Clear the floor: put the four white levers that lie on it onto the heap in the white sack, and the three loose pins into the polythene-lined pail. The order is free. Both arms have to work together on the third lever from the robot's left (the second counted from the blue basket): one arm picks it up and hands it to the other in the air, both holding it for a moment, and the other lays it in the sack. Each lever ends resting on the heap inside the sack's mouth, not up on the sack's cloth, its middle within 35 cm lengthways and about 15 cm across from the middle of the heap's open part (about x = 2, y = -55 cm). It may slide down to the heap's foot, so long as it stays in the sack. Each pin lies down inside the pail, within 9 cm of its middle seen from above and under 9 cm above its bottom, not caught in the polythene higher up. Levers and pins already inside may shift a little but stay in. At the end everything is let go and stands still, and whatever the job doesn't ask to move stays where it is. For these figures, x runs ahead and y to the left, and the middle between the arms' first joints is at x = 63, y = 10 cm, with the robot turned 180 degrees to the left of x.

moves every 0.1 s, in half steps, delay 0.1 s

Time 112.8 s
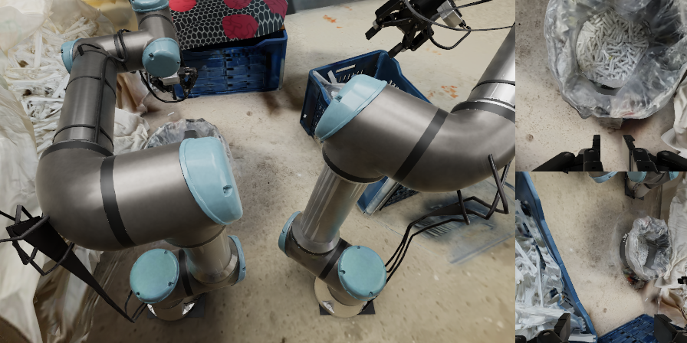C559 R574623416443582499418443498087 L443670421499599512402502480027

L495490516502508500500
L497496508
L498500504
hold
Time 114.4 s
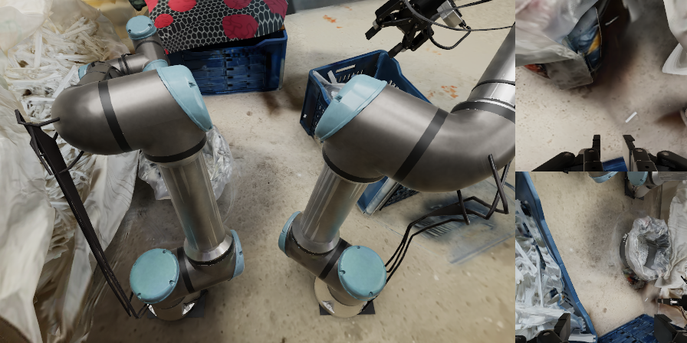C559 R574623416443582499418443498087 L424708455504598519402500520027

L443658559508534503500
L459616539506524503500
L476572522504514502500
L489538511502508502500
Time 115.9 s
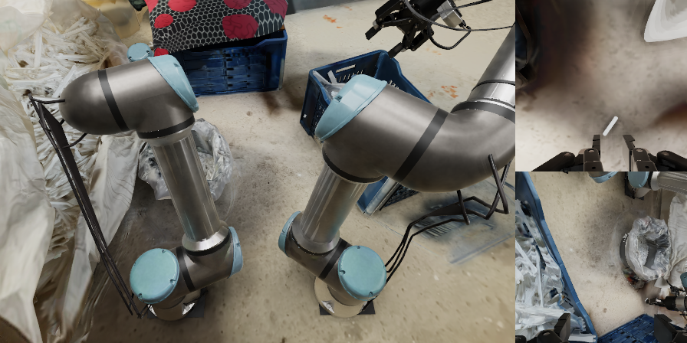C559 R574623416443582499418443498087 L415731464505597522407496537027

L504522502
L504514502
L502508500
L502504500
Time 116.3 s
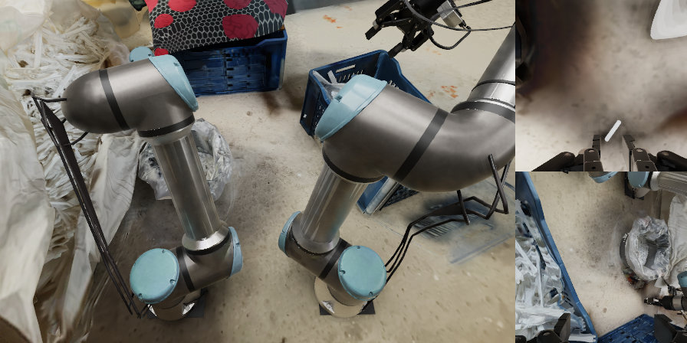C559 R574623416443582499418443498087 L416734464505597522407496536027

hold
hold
hold
L502500500500500500473
L500500500500500500473
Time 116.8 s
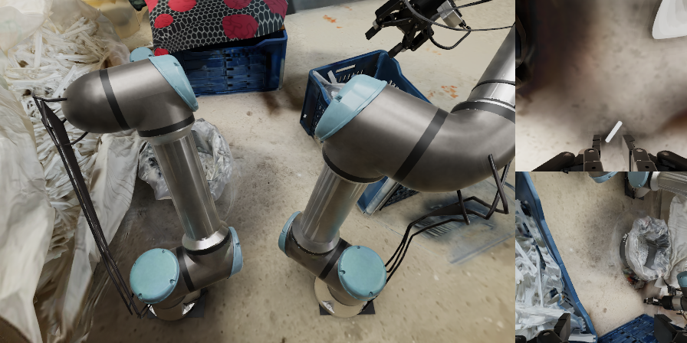C559 R574623416443582499418443498087 L416735464505597522407496537027

L500498500500500500473
hold
L500498500500500500483
L500498500500500500495
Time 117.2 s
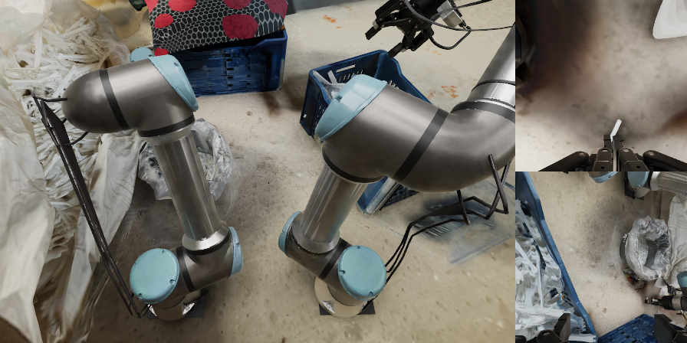C559 R574623416443582499418443498087 L416735464505597522407496537005

L508478497500500500495
L517458493500500500495
L533422483
L544390474
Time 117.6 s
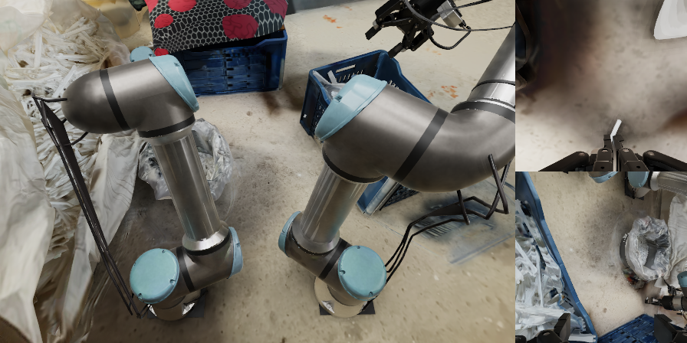C559 R574623416443582499418443498087 L417733464505597522407497537005

L555368455
L561354439498500500495
L563354415494500500495
L548388428
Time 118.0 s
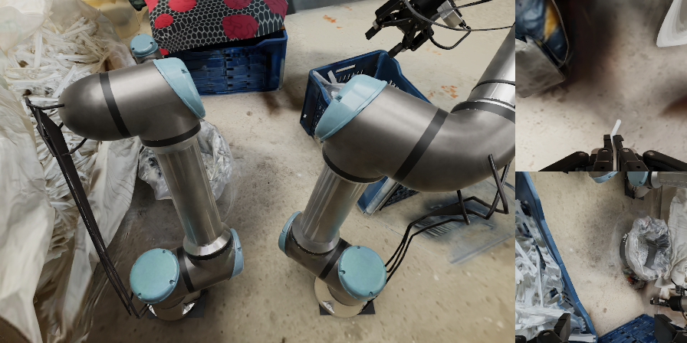C559 R574623416443582499418443498087 L423719459505598522407497537005

L547394414492500501495
L546402398490500503495
L548398380488500503495
L549396364488500503495
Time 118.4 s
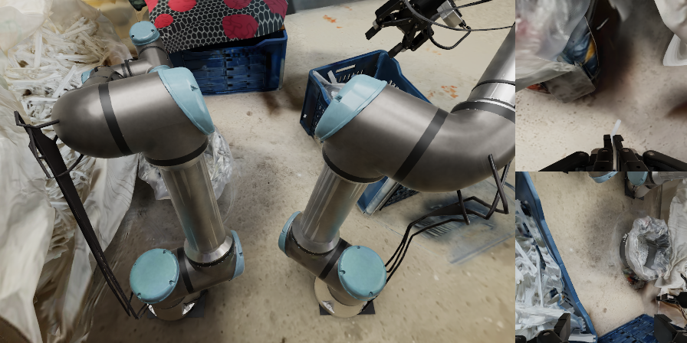C559 R574623416443582499418443498087 L429705449505598518407498537005

L539420390490500503495
L539418386490500503495
L541418382490500503495
L544408370488500503495
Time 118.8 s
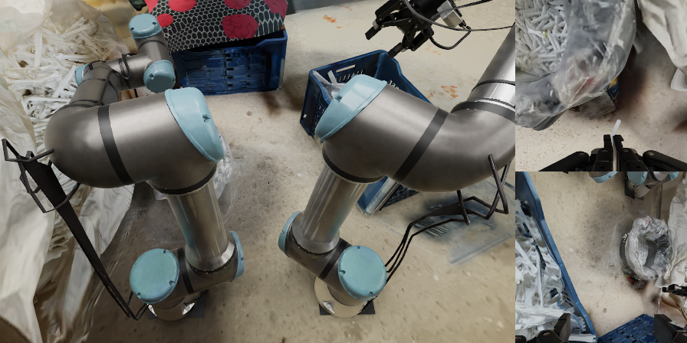C559 R574623416443582499418443498087 L434694434503599514407498537005

L549400360486500503495
L537422389490500503495
L539420384490500503495
L540418380490500503495
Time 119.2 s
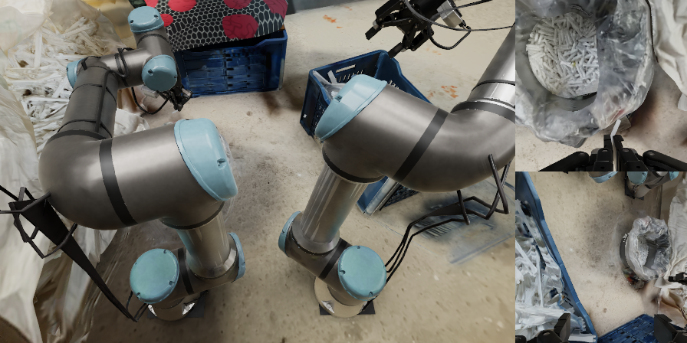C559 R574623416443582499418443498087 L439684419502600509407499537005

L544410370488500503495
L545408368488500503495
L544410370488500503495
L537424391490500503495
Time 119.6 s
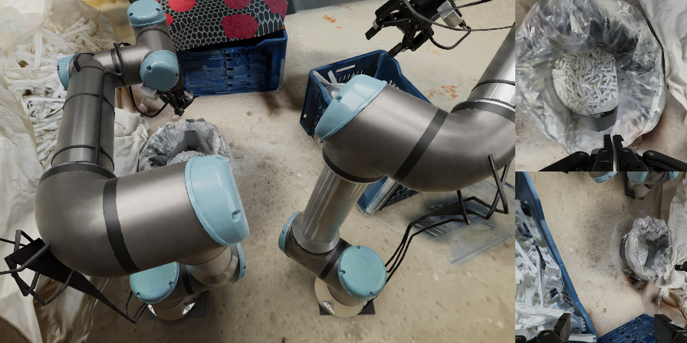C559 R574623416443582499418443498087 L444673405501600504407500537005

L531436409492500501495
L519456440
L513472463
L506484479
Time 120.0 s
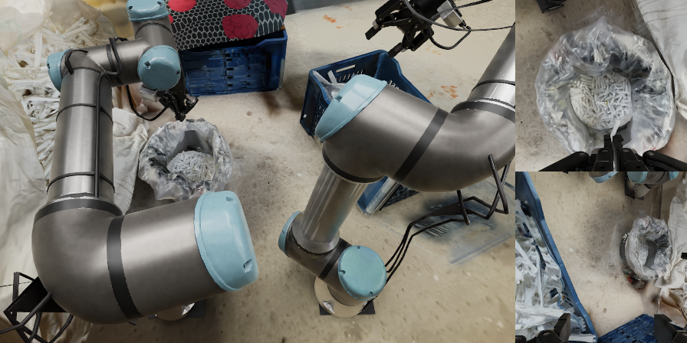C559 R574623416443582499418443498087 L448666393501600500407501537005

L503490490
L502494496
L500496498
hold
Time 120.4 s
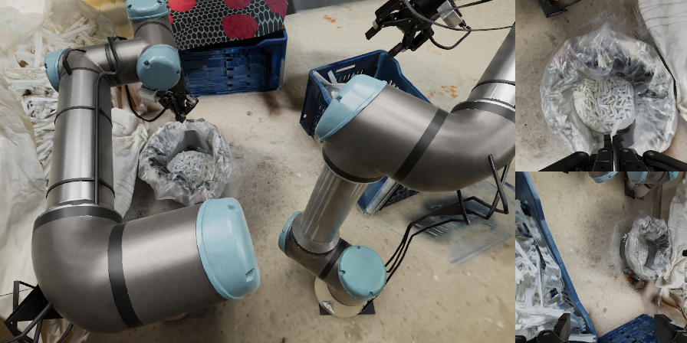C559 R574623416443582499418443498087 L449665391501600500407501537005

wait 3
L498510506
L495540514
L492582525
L491636533
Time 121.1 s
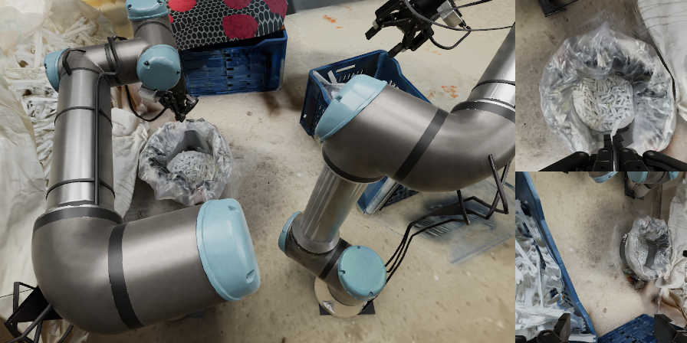C559 R574623416443582499418443498087 L449665392501600500407501537005

L491682535
L494718529
L497742514
L503748494
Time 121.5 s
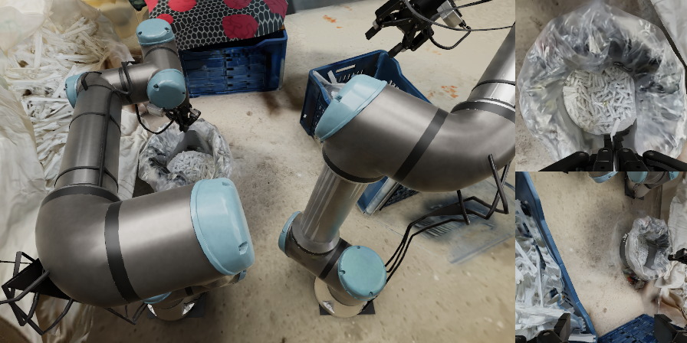C559 R574623416443582499418443498087 L447684396501600500407501537005

L508738475498500502495
L513714461
L514680455
L515634459
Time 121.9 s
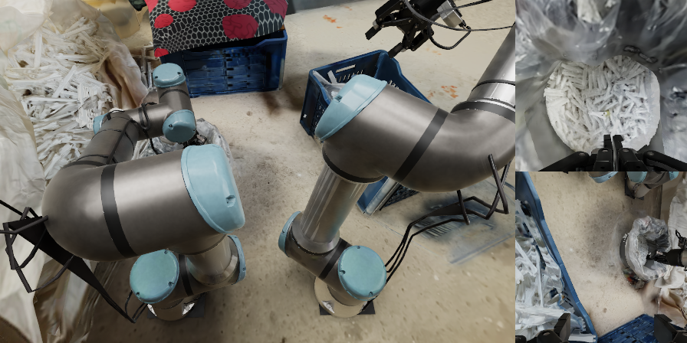C559 R574623416443582499418443498087 L448712395500600500407500537004

L512588469
L506552479
L505528488
L503516492
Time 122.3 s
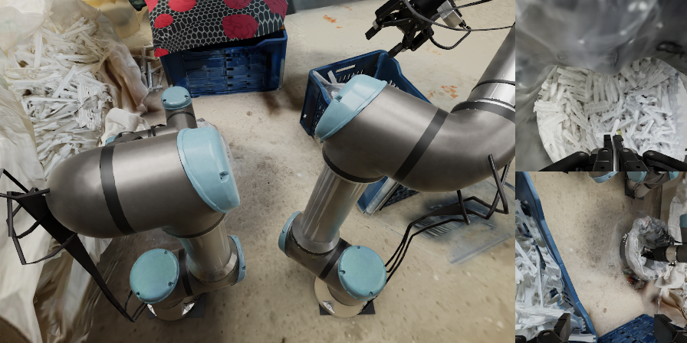C559 R574623416443582499418443498087 L449725391500600500407500537004

L502508496
L502506496
L502504498
hold
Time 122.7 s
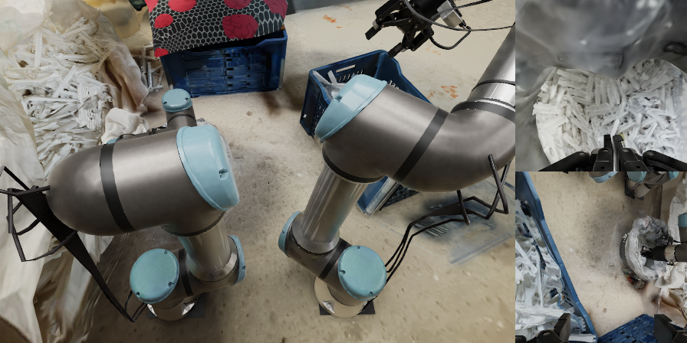C559 R574623416443582499418443498087 L449726391500600500407500537004

hold
L500500500500500500516
L500500500500500500516
L500500500500500500516
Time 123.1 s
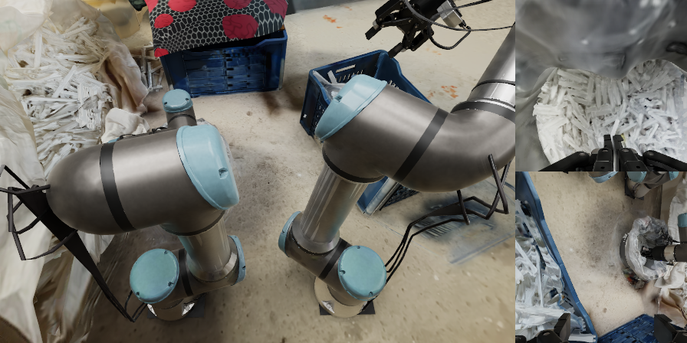C559 R574623416443582499418443498087 L449726391500600500407500537004

L500498500500500500516
L500474500500500500511
L500450500
L500404500
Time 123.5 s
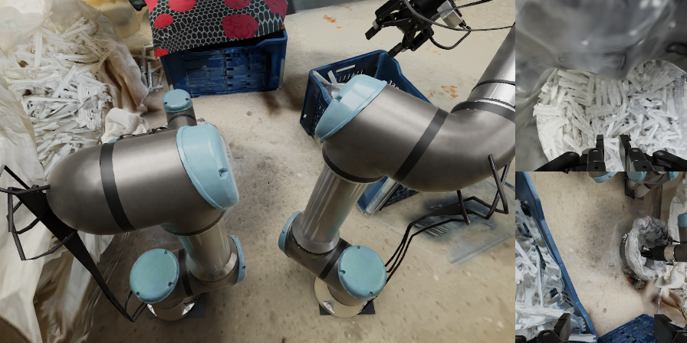C559 R574623416443582499418443498087 L449726390500600499407500537020

L498366502
L498336502
L498316500
L498352500502500500540
